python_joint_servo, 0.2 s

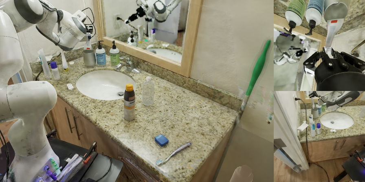R joints 45 39 -37 -95 -27 188 39, 822 260 232, 86 8 -51, -18 97 -14, 30. Camera -312 -538 650, 77 30 -56, 36 -93 0
arm.servo_j([0.791, 0.686, -0.653, -1.664, -0.464, 3.287, 0.685])
arm.gripper.move(0.030)

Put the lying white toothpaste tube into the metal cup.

arm.servo_j([0.846, 0.748, -0.735, -1.675, -0.434, 3.349, 0.745])
arm.gripper.move(0.000)
